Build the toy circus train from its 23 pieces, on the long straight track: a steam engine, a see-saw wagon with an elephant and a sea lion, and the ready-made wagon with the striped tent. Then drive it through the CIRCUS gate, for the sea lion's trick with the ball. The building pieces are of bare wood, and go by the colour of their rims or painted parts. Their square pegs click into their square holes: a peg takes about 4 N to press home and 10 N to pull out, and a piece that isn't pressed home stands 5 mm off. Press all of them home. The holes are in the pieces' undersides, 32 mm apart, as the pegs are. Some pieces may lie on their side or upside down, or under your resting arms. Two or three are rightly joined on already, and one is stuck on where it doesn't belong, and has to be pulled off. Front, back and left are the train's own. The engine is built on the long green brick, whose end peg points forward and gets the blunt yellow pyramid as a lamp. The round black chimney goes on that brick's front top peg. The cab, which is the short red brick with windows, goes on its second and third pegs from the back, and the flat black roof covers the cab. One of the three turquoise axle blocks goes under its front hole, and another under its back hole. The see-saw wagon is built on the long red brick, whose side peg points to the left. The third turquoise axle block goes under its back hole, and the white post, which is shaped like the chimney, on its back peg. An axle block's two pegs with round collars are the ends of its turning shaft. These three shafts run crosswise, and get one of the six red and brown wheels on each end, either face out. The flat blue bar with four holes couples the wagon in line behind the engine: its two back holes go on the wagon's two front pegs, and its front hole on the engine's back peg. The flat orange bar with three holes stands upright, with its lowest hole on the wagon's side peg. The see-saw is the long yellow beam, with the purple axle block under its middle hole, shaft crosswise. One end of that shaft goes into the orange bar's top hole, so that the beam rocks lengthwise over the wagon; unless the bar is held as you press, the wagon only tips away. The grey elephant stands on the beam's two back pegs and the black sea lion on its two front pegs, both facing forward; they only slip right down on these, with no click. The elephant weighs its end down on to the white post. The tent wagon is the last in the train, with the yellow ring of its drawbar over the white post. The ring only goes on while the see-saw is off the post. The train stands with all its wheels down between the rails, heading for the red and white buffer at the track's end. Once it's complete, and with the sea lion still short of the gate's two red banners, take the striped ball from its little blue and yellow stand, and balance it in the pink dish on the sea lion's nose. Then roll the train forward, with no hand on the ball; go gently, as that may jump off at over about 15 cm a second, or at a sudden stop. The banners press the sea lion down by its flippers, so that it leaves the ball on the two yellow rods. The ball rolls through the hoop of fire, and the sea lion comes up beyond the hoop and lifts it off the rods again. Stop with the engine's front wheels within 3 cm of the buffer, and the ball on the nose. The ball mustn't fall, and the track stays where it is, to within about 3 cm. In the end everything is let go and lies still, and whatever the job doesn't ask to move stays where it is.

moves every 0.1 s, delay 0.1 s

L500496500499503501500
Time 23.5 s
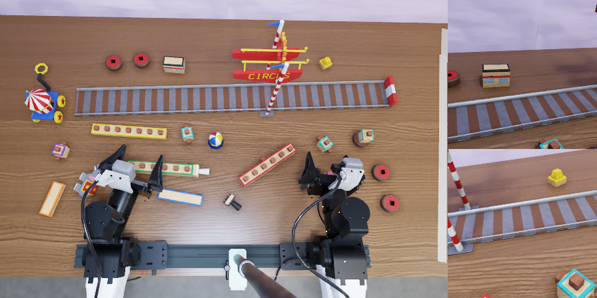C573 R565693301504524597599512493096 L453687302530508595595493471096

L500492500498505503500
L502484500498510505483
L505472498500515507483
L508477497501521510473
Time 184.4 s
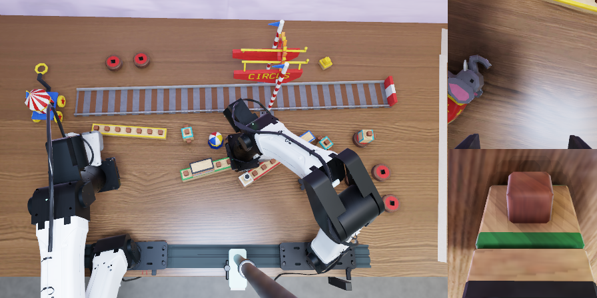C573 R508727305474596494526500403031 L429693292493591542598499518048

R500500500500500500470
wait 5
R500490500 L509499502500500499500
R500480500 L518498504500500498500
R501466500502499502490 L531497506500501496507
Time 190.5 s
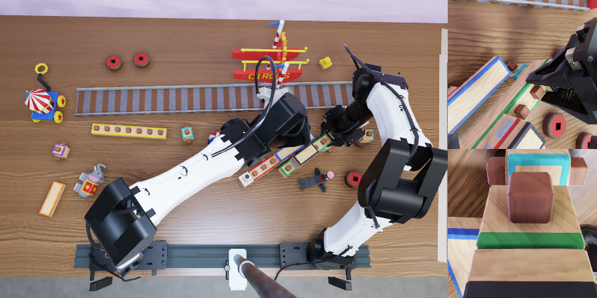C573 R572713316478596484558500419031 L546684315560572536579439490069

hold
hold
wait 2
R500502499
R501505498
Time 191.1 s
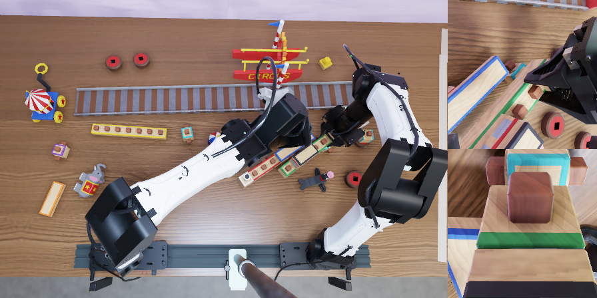C573 R572714316478596484558500419031 L546684315560571536578438490069

R502505499
R503505502
R503505504503500499490
R502505505503500499490
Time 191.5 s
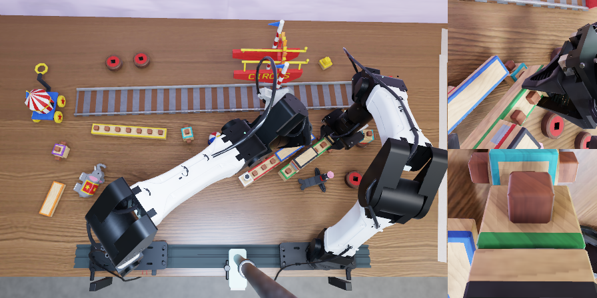C573 R572715314477596482558499419031 L546684315560571536578438490069

R502503505
R502501506503500499490
R502500506
R502500505
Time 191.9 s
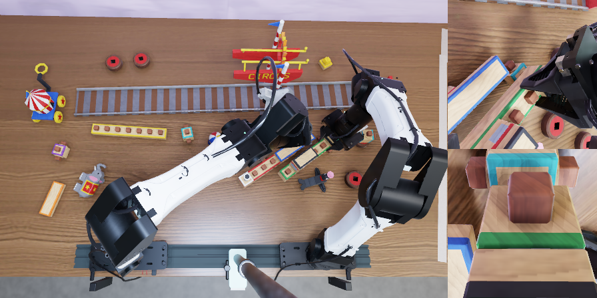C573 R572716314477596483558499419031 L546684315560571536578438490069

R502500505
R501500504
R501500503
R501499502
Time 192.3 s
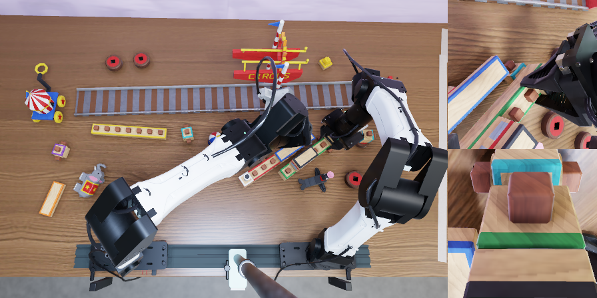C573 R573716315478596484558500418031 L546684315560571536578438490069

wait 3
R501500500
R501501501
R501502500
R501503500
R501503499
R501504499
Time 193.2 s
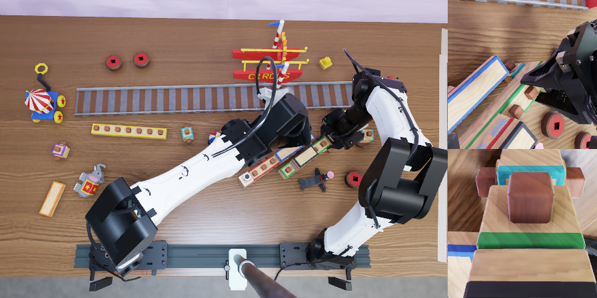C573 R573716316478596485558501418031 L546684315560571536578438490069

R501504498
R500504498
R500504498
R500504498
R501504498
R501504498
R501503499
R500501500
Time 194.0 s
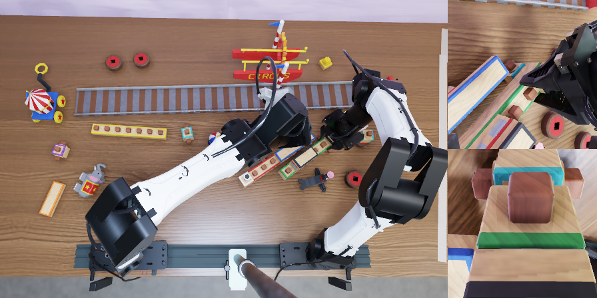C573 R573717315478596485558501418031 L546684315560571536578438490069

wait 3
R500503500
R500506500498500500490
R500509499497500500490
R500513498496500500490
R500515497496500500490
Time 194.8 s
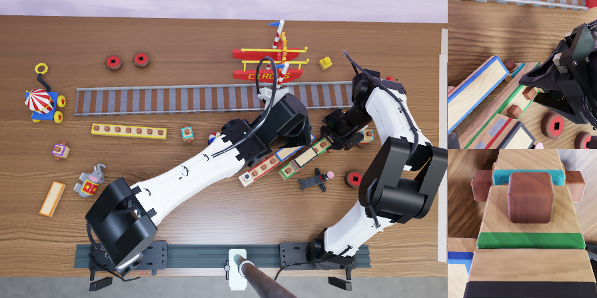C573 R573718315478596485558500418031 L546684315560571536578438490069

R500516496496500500490
R500518495495500500490
R500519494494500500490
R500517494495500500490
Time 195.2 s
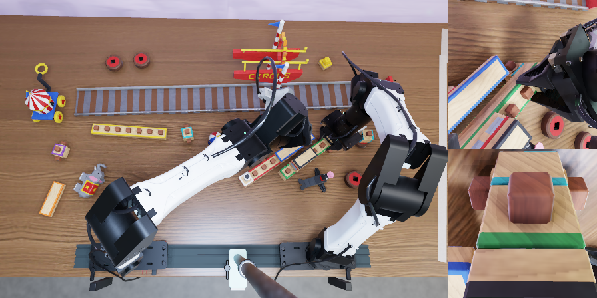C573 R573719315478596484558500418031 L546684315560571536578438490069

R500516494495500500490
R500516494495500500490
R500516494495500500490
R500511496496500500490
R500507498497500500490
R499503499498500500490
R499500500499500500490
R499498500
R499497500
R499495500
R499493500
R499493500
R499494500
R499494501
R499494501
R499494501
R499496500
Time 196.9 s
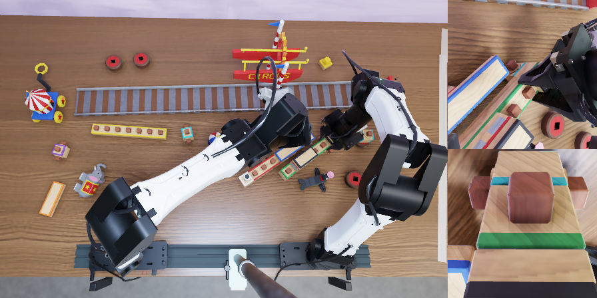C573 R574718315478596483558499419031 L546684315560571535578438490069

R499498499
hold
hold
hold
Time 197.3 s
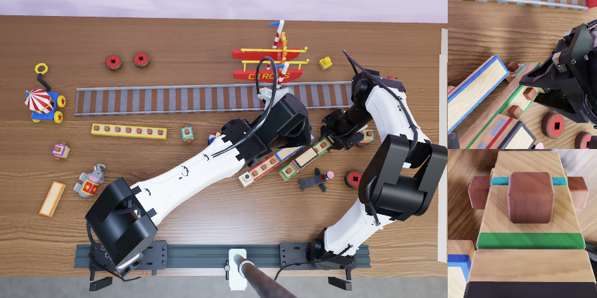C573 R573718315478596483558499419031 L546684315560571535578438490069

hold
R500490501 L492499494502501501500
R500481501 L484498488503502502500
R500468500 L472497480506504504500
R499460498501499500490 L466487475509505503500
R498462496 L472479480510505502500
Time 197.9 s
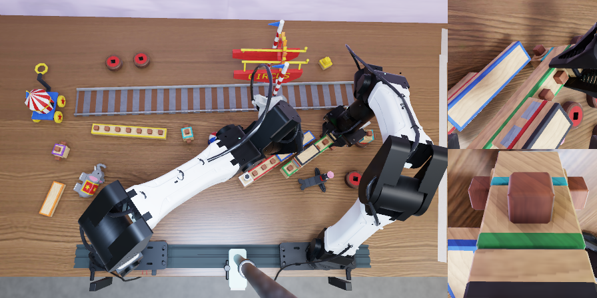C573 R574713316478596483558499418031 L540688310557575533581442489069

R487464491501498500490 L472478482512505502492
R476466488500497500490 L469485481512505504492
R467466486500496500490 L462493476512505507495
R474472490 L472492483510504506500
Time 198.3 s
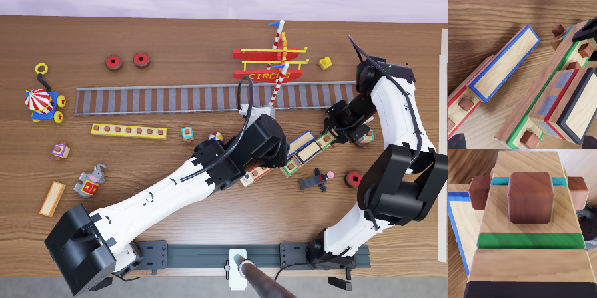C573 R570704315479596482560498420031 L531684303558573536582446480062

R472476490 L472490484511505506495
R468480489502500501490 L468492483512506507495
R462480488502499501490 L460496477512507509500
R468484489 L468494482510505507500
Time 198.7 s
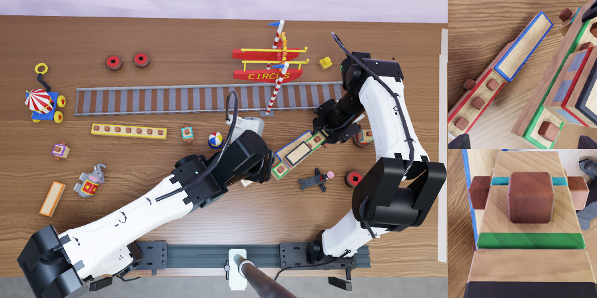C573 R561699313481596481563497422031 L522682296556573539583452471058

R467486487 L469492483511506507500
R466487486500500502490 L467496482512506509500
R461486485 L460499476512508511500
R467488487 L468497482510506509500
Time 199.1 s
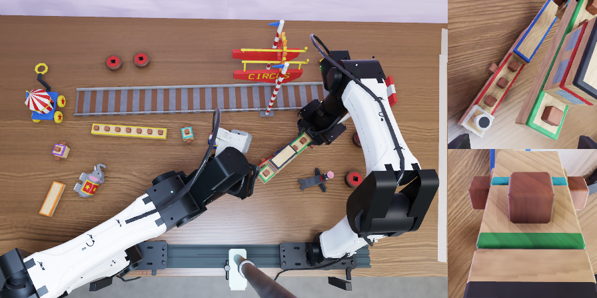C573 R551695311482596481565497424031 L513680290555573542583460460058

R468488487501500503490 L467497483510506509500
R467488488 L465500482511507510500
R461487487502500502490 L458503477511508512500
R467488489 L466500483509506509500
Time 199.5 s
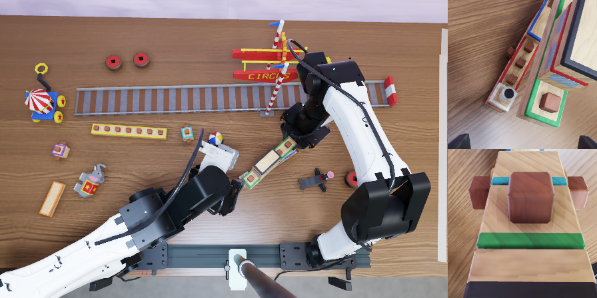C573 R540693307482596479567497426031 L504678283554572544581470451058

R467489490502500503490 L466500484510507509500
R466490491502501503490 L464504482510508511500
R460490491503500503490 L459506477511510512500
R467491493503500503490 L468503483508507510500
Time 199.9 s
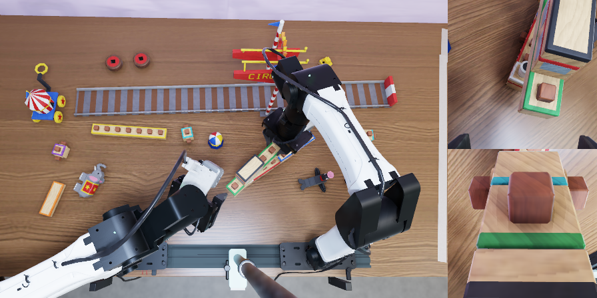C573 R530692303484596478569495428031 L494677276554571546578479441058

R469496495503500504490 L468505486508507509500
R471501498503501504490 L469508487507507510500
R470504499504501503490 L468509485507507509500
R474504500503500503490 L474506489506506507500
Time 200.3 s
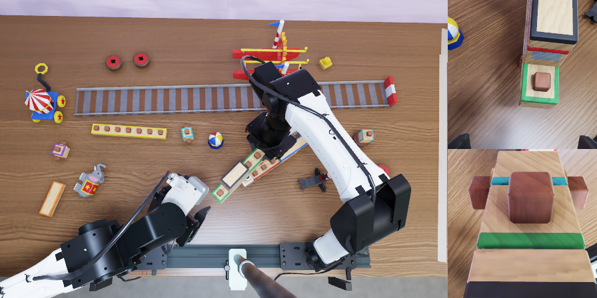C573 R521691300484596478571495429031 L486676270554571546573488433058

R477506501502501503490 L484510498506503507500
R481508502502501503490 L493516504505501507500
R481509502502501503490 L497517507505500506500
R482509501502500503490 L500512507505499504500
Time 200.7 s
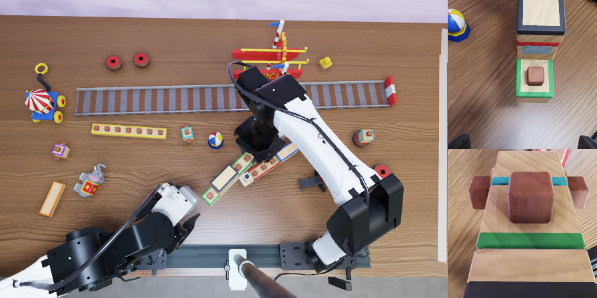C573 R516692299484596479571497430031 L481679268552572546570494429058

R484510500501500503490 L502506508505499501500
R486510500 L504504509505499500500
R487510500 L505505509504499500500
R486509500 L506505509504498500500
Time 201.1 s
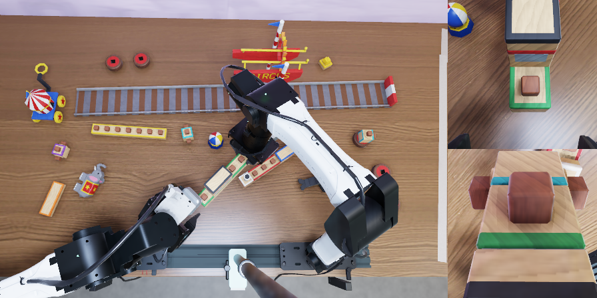C573 R513694299484597480571498430031 L481682269550573546570497429058

R487509499 L505503510504498499500
R489508500 L503501509503498499500
R492506500 L502499507503498498500
R493505501 L502499505503498498500
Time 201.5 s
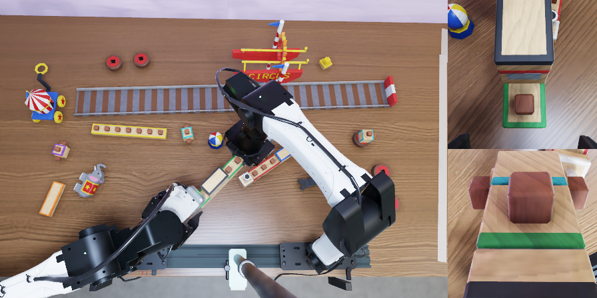C573 R511695298484597480571498430031 L482684270550573547570498429058

R494505501 L502499504503499499500
R494505501 L501500504502498499500
R494505501 L500499504
R494504500 L500499503
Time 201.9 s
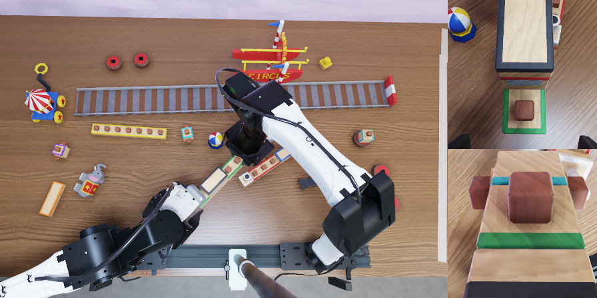C573 R510695299483597480571498429031 L483683271550572549571499429058

R496503500
R497501500
hold
hold
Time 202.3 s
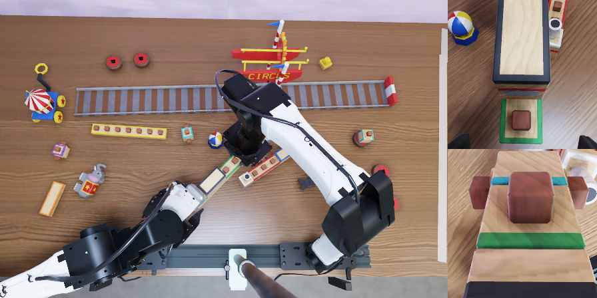C573 R509696299481596481571500430031 L483683271550571550571499430058

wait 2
L502503502
L504506504
L506509506
L508509507501501500500
L510510507
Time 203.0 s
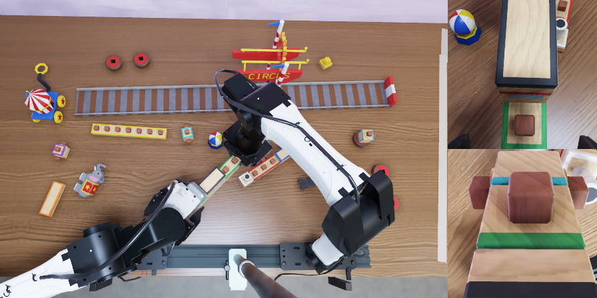C573 R509696299481596481571500430031 L483685273548571551573500431058

L512510507500503498500
L513510508500503498500
L514509509500503498500
L515508507500503498500
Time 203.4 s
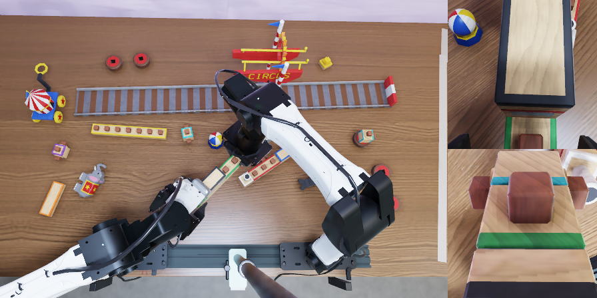C573 R509696299481596481571500430031 L485690275547571551573501431058

L514506507500503497500
L513505505500503497500
L511504505500503497500
L510503504500503498500
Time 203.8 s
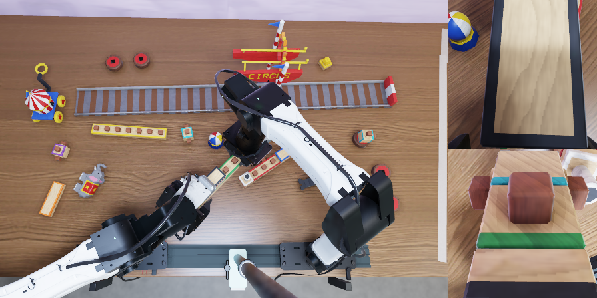C573 R509696299481596481571500430031 L488693278548571551572501431058

L509503504
L509504503
L509505503
L507503502
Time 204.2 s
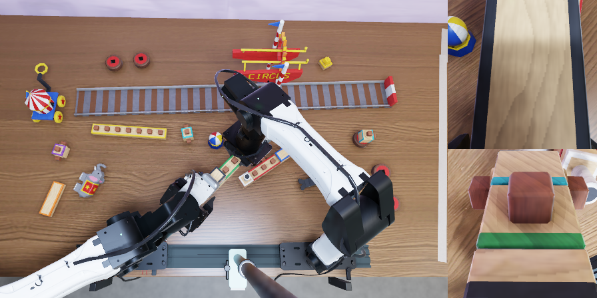C573 R509696299481596481571500430031 L490695279548571551572501431058

L505501501
L504499500
L503499499
L503499499
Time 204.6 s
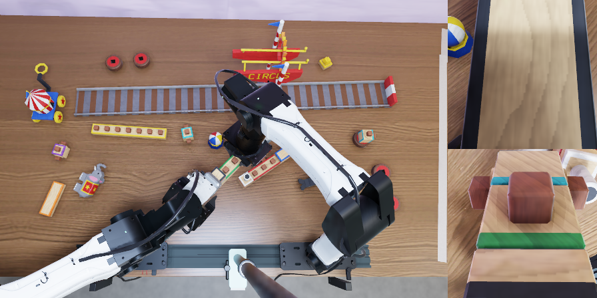C573 R509696299481596480571499430031 L490696280548571551572501430058

L503499499
L502500499
hold
hold
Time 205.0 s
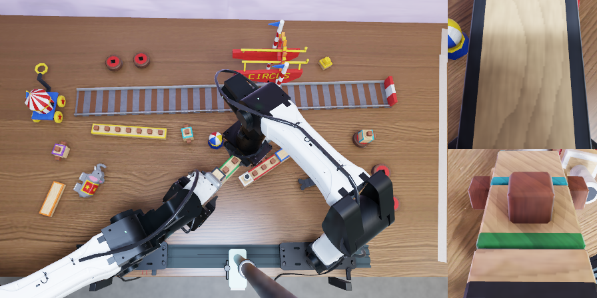C573 R509696299481596480571499430031 L491696280550571550571500430058

L501500500500500500460
L500500500500500500460
L500500500500499500461
L500500500500500500469
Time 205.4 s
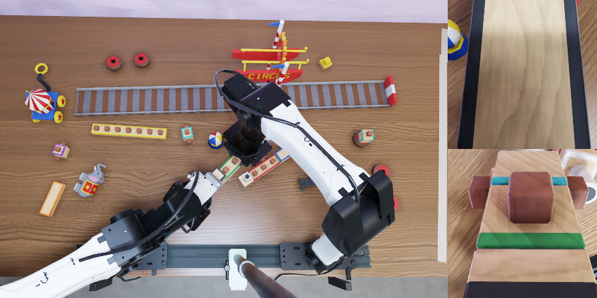C573 R509696298481596480571499430031 L491696280550571550571500429031

L500500500500500500469
L500500500500500500469
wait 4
R500500501500500500518
R500500501500500500518
R500500501500500500517
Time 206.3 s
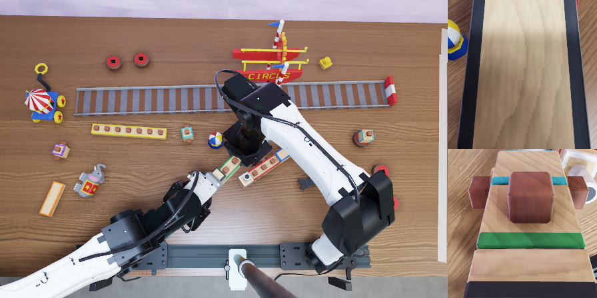C573 R509696298481596480571499430039 L491696280550571550571500429031

L501497501
L503494502
L503494502
L503494502
L503494502
L502494502
L503494502
L502494501
L502495501
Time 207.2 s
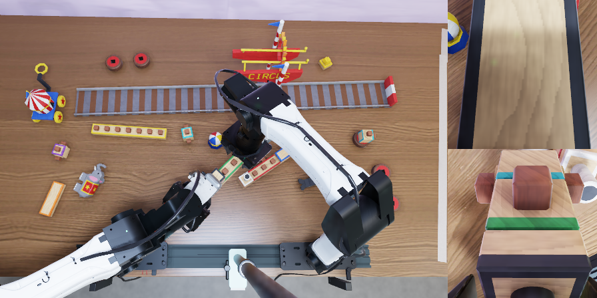C573 R509696299481596480571499430048 L491697279549572549571500429031

L502495501
L501497501
L501497501
L501498501
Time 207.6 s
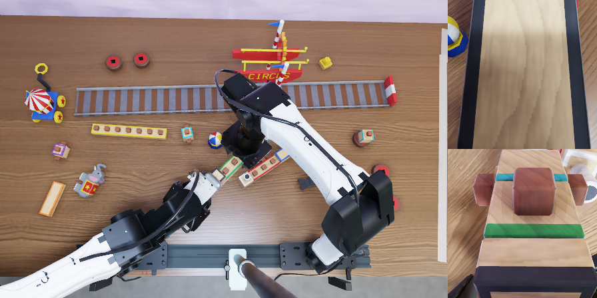C573 R509696299481596480571499430048 L491696280550571549571500429031

L501498501
L500498501
L500498501
hold
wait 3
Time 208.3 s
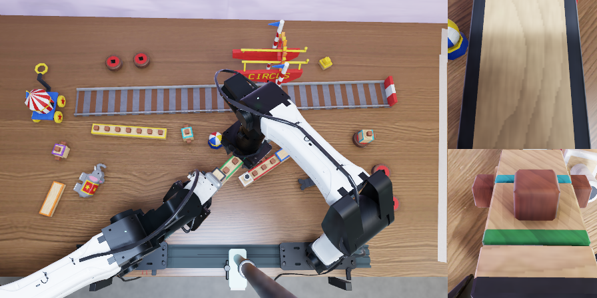C573 R509696299481596480571499430048 L491696280550571550571500429031

hold
R495493495
R491485491
R485475484
R482469479
R486473481
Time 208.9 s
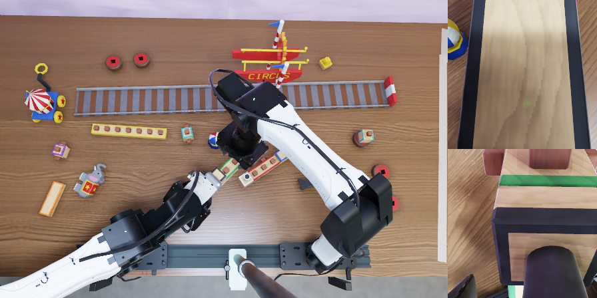C573 R505691297481596481572500431048 L491696280550571550571500429031

R495468483503504498500 L500498500498499498490
R503463485506507496500 L501495501496498496490
R506463487507507497500 L501494501495498496490
R519463496510508496500 L502493500493498494490
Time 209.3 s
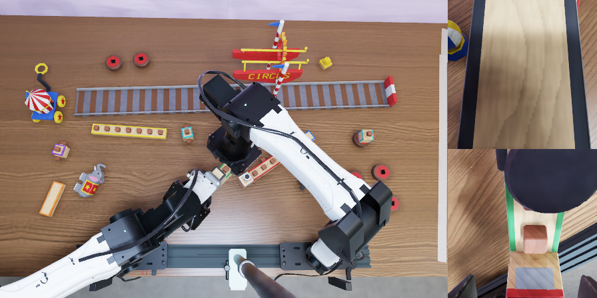C573 R501683292482597483571500429048 L491695281550570550572499430031

R533468505512509495500 L502494498490498492490
R542472512513509493500 L501495496488498492490
R534480511510507494500 L501498494490499494490
R536482513512507493508 L503496493489500492490
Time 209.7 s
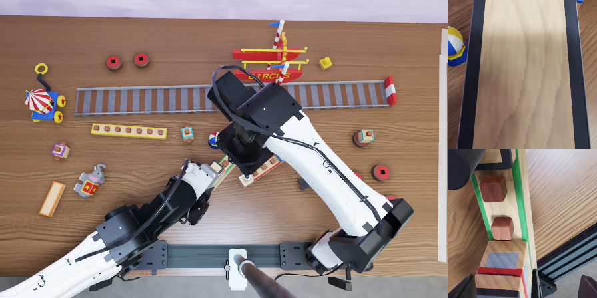C573 R508674293485599493566504425048 L491691282553569549574490433031

R538485513513507492508 L503494494487499490490
R542484515514508492500 L502492496485498488490
R548487517516510490500 L504489495484498486490
R550492516516510488500 L506489493483498485490
